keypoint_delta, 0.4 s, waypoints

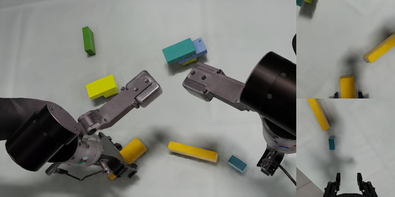R 51 606 120, 1 100 1, 62 -1 78, 36. L -232 687 143, 11 99 9, 63 0 -78, 46. Camera 710, -24 91 34, 97 25 0

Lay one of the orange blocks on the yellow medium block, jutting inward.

R499500500503500503497501496 L499505499482501522518500479
